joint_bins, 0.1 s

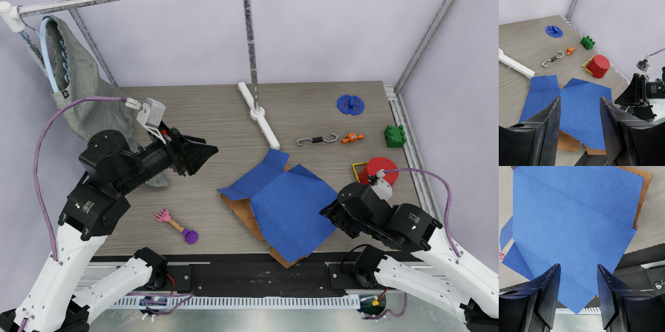R joints 51 37 48 -68 19 82, 124 -190 171, 59 18 -79, -45 -74 -50, 40. L joints -30 46 71 -30 18 -22, 195 117 413, 67 -74 -8, -66 -64 40, 40. Camera -175 17 950, 51 1 -86, -1 -100 -2

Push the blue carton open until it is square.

130 132 130 122 124 135 86 130 140 136 120 132 134 84
